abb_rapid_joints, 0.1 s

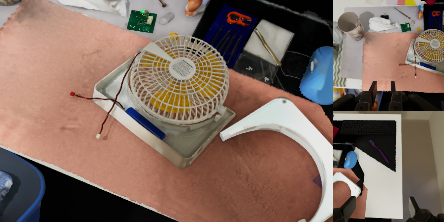R joints -7 -64 -6 -162 -1 126 -9, 348 -368 401, 47 -2 -88, -3 -100 0, 88. L joints 1 -56 0 -171 0 134 3, 343 317 295, 34 0 -94, -4 -100 -1, 26. Camera -3 0 737, 51 13 -85, 33 -94 5
T_ROB_R: MoveAbsJ [-7.0,-63.7,-6.1,-162.3,-1.2,125.8,-9.1], vmax, fine, tool0;
T_ROB_R: g_MoveTo 87.8;
T_ROB_L: MoveAbsJ [1.3,-56.2,0.4,-171.0,0.2,133.7,3.5], vmax, fine, tool0;
T_ROB_L: g_MoveTo 26.3;

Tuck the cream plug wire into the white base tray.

T_ROB_L: MoveAbsJ [-3.6,-40.3,-4.5,-172.7,-2.9,145.7,-1.7], vmax, fine, tool0;
T_ROB_L: g_MoveTo 26.0;
